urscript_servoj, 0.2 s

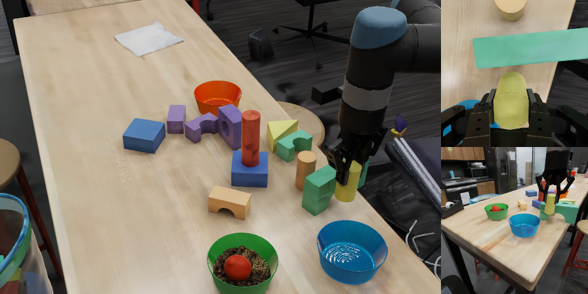R joints -192 -107 126 -109 -90 55, 367 57 113, 1 0 -100, -92 -39 -1, 29. Camera 740 744 729, -15 -79 -60, -98 19 0
servoj([-3.3577, -1.8750, 2.1953, -1.8981, -1.5686, 0.9543])
rq_move(167)

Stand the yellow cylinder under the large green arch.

servoj([-3.3579, -1.8455, 2.2453, -1.9728, -1.5685, 0.9547])
rq_move(254)
